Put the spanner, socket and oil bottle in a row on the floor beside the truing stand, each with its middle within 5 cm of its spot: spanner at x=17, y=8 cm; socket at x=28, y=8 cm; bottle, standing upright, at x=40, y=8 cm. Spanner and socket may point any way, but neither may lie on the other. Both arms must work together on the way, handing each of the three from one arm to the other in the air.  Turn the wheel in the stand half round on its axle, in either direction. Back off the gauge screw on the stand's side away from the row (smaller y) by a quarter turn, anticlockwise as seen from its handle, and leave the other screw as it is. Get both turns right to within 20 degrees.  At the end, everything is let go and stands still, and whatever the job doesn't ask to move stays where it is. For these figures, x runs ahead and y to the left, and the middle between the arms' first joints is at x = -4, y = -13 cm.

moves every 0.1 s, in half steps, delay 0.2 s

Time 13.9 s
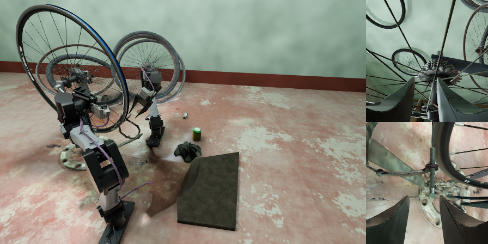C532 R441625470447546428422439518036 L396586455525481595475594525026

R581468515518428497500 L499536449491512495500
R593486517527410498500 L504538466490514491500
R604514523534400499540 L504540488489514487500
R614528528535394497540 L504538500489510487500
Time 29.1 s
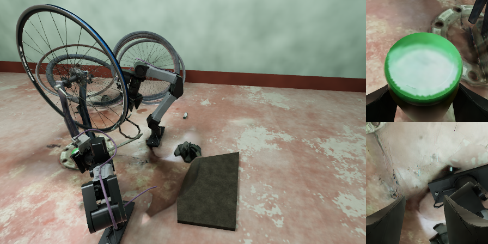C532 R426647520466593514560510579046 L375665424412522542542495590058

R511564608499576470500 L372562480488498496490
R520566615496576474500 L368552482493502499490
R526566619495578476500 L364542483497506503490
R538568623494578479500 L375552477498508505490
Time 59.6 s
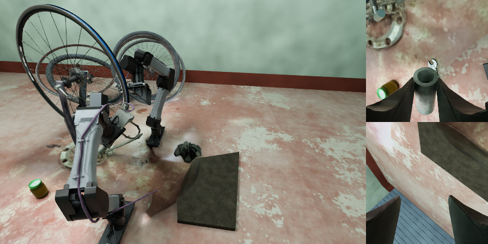C532 R457613473507574433514566574057 L420631414494579561582538458026

L380570502476466477490
L383588504472476479490
L383602508470482480490
L394618504467488481490
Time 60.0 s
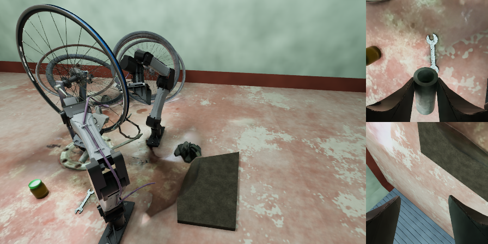C532 R457613473507574433514566574057 L397641413489589545595522480026

L398630498465492482490
L405640488461494483490
L409648478457496485490
L419654470458498487490
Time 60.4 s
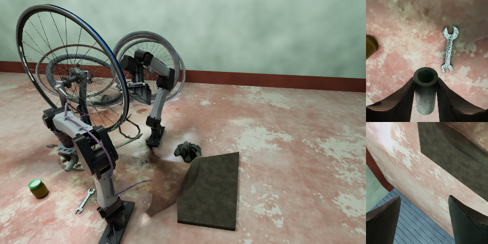C532 R457613473507574433514566574057 L379657415493595531598512485026

L426656465459500488490
L449644464465502493490
L471636464471504492490
L497610467480504493490
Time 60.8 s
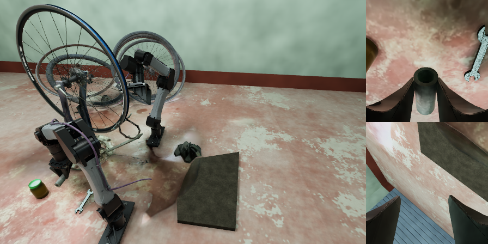C532 R457613473507574433514566574057 L361684414499599511599503486026

L515592468484502491490
L524570473488502492490
L523558478491502493490
L526542479491502493490
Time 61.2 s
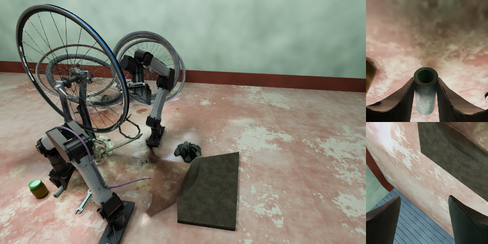C532 R457613473507574433514566574057 L358697412499600506599502486026

L526532479491502493490
L526526479491502493490
L524524480493502492490
L525524481493502492490
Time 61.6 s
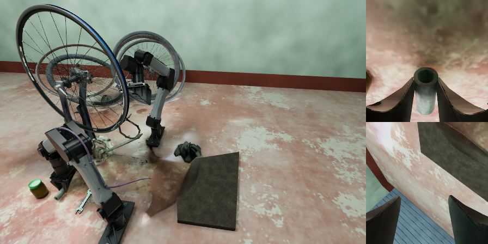C532 R457613473507574433514566574057 L358699412498600505599502485026

L525524481493502492490
L519520484493500494490
L512512491
L505506496
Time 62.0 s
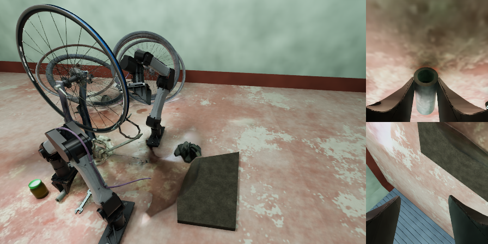C532 R457613473507574433514566574057 L360701410501600503599500485026

L504504499
L504504499
L504504499
L504504499
L504504499
L504504499499500498533
L504504499499500498533
